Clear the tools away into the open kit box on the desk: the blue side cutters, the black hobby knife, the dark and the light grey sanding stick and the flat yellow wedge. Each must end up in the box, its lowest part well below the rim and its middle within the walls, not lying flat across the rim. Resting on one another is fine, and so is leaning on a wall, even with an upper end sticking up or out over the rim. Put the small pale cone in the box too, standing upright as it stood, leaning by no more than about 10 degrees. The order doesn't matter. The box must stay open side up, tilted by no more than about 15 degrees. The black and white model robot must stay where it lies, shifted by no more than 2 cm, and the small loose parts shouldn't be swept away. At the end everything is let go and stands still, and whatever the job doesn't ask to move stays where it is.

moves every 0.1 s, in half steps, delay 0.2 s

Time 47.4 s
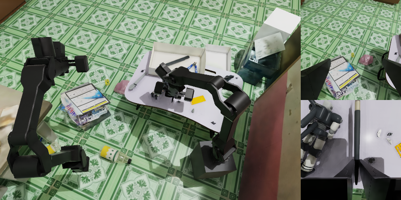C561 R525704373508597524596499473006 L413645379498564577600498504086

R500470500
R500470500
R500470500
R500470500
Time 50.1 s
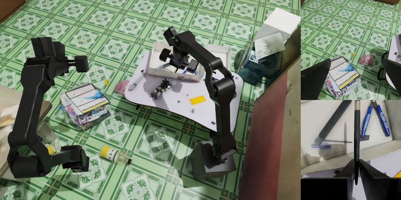C561 R534689411511596525587504450006 L413645379498564577600498504086

R543522558503512500500
R527512533503506500500
R511504512
hold
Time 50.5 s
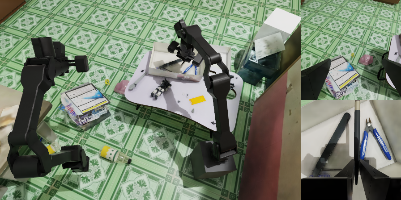C561 R543694423512596526581505442006 L413645379498564577600498504086

hold
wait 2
R500532503494500499500
R497590502488500497500
R500608500485500496500
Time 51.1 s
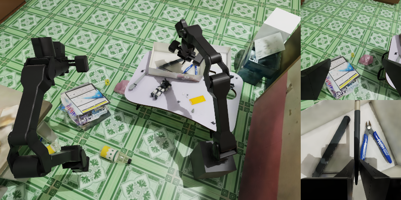C561 R543695424512596525581505442006 L413645379498564577600498504086

R500566497492500499500
R500514500
R500494503
hold
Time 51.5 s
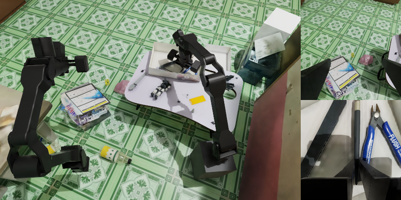C561 R543709423514597519581500442006 L413645379498564577600498504086

hold
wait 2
R501498502500500500515
R502500499499500498515
R500496500500500500509
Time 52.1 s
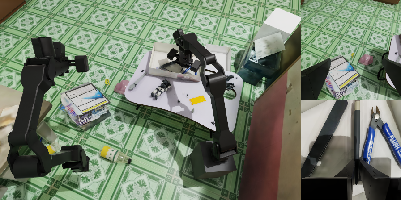C561 R543708423513597519581500442011 L413645379498564577600498504086

R499494498
R502484499
R500478500
R500476497500500500509
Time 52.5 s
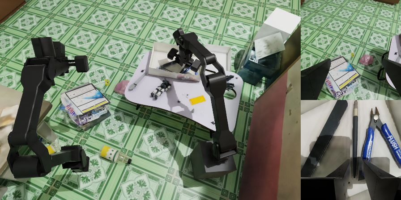C561 R543707423513597519581500442020 L413645379498564577600498504086

R502478496500500500509
R501480494499500498521
R501478494500500500515
R501478494500500500517
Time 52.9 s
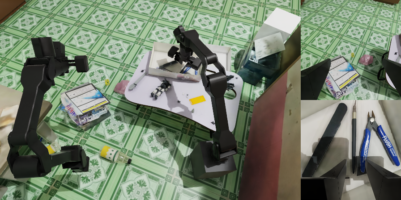C561 R544703423513597519581500442037 L413645379498564577600498504086

R502480493500500500507
R500486497500500500506
R500494500
hold
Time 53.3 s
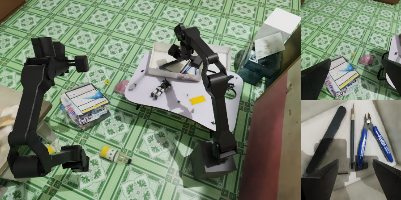C561 R544699422513597519581500442055 L413645379498564577600498504086

hold
hold
R502496493498504501500
R509482476496510505500
R517462450496520508500
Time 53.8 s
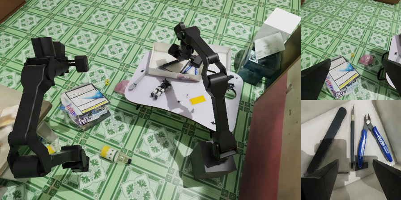C561 R544699422513597518581500442055 L413645379498564577600498504086

R528446424494530512500
R533442403491538514500
R535442387489544516500
R534448375488546514500
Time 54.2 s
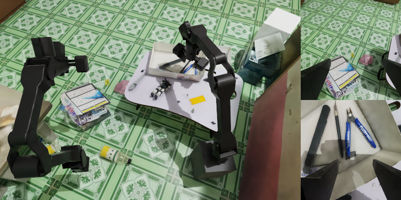C561 R549689408509599512568503427055 L413645379498564577600498504086

R533458371488544511500
R530468376488542511500
R523478391490536510500
R517488415493528508500
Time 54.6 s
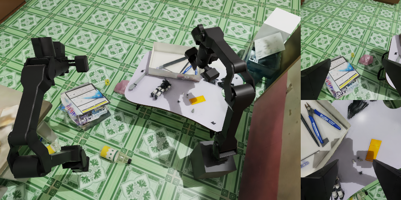C561 R556679383504600503543501410055 L413645379498564577600498504086

R508494447495516504500
R504498479498508501500
R502498496
hold
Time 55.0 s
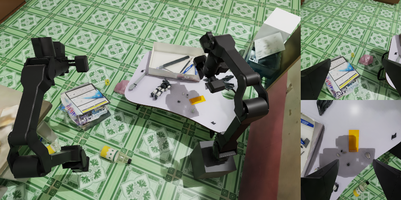C561 R558677371500600499530499404055 L413645379498564577600498504086

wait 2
R498514501
R497546510
R497586512
R499614508
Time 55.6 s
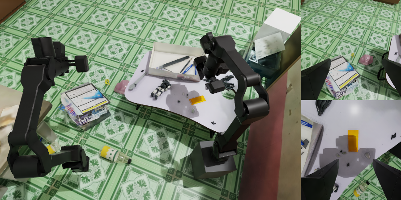C561 R558681372500600500530500404055 L413645379498564577600498504086

R502618499
R502600493
R503566490
R501528494
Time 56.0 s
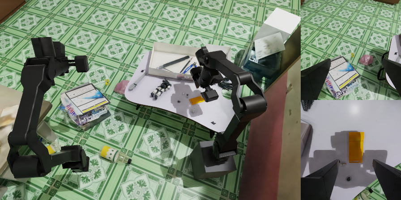C561 R558704372500600500529500404055 L413645379498564577600498504086

R499506498
hold
hold
hold
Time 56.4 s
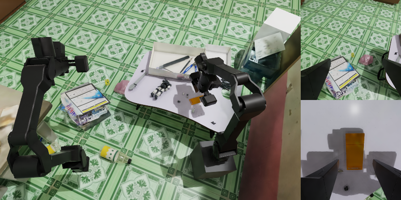C561 R558706371500600500530500404055 L413645379498564577600498504086

hold
R500510500
R503518500
R503522500
R502522499498498501500
R499520498
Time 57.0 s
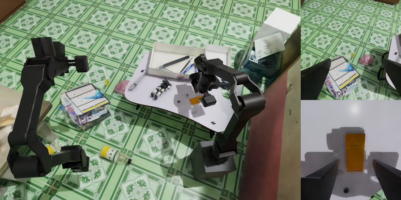C561 R558708371500600500529500404055 L413645379498564577600498504086

R500520500
R500518500
R500520500
R500516500
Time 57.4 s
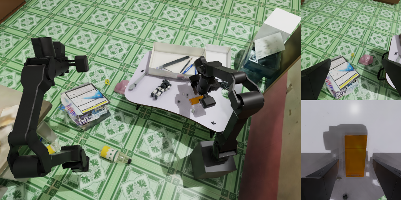C561 R558713371500600499530499405055 L413645379498564577600498504086

R500512500
R500506500
R499504498
R500502500500500500475
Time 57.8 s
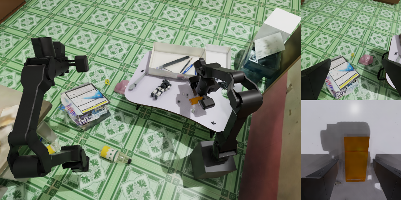C561 R558714371500600499530499405055 L413645379498564577600498504086

R500502500500500500475
R500502497500500500489
hold
hold
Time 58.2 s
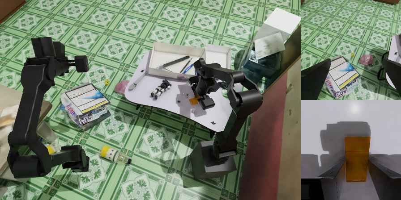C561 R558715372500600500530500405034 L413645379498564577600498504086

hold
R500496500500500500507
R500492500
R498480501
R500472503
R500470503
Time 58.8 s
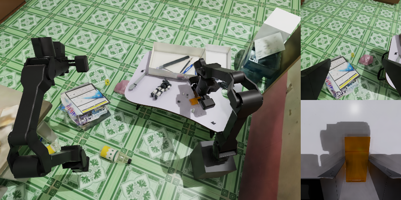C561 R558713371500600499530499405034 L413645379498564577600498504086

R501470502
R500470503
R500468503
R500470503
